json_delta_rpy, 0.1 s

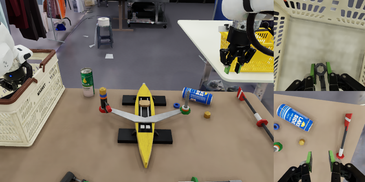R 654 -382 193, -1 0 -100, 17 -99 0, 41. L 641 489 68, 30 10 -95, 29 -96 -1, 25. Camera -93 -8 585, 83 1 -56, 2 -100 2

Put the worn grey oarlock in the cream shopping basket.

{"left": {"position": {"x": -0.2, "y": -0.4, "z": -2.9}, "grip": 0.00}}
